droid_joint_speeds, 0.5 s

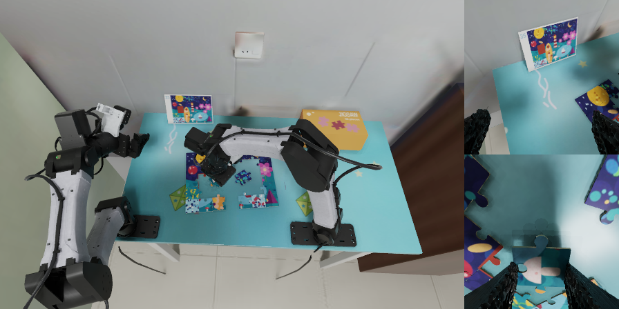R joints 63 114 82 -53 -1 100, 166 34 29, 1 7 -100, -60 -80 -6, 44. L joints 15 37 40 -43 31 23, 231 282 198, 76 -33 -57, -39 -92 1, 94. Camera -195 -25 826, 50 1 -87, 4 -100 1

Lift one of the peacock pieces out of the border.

[0.01, 0.00, -0.03, 0.03, 0.00, 0.01, 0.66, 0.00, 0.00, 0.00, 0.00, 0.00, 0.00, 0.00]
